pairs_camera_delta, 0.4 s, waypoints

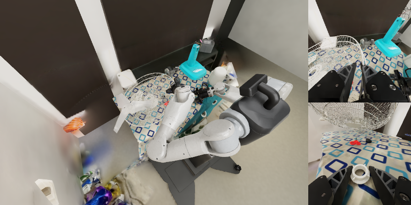R 290 -27 1181, -90 31 32, -10 -84 54, 41. L 142 -114 996, -6 -33 94, 97 -23 -1, 11. Camera 996, 0 -54 -84

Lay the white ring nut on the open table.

R: position x=+1 y=+4 z=+7 rotation rx=+0.0 ry=+0.1 rz=+0.0 grip=-41 | L: position x=+0 y=+0 z=+0 rotation rx=+0.0 ry=+0.1 rz=+0.0 grip=-11
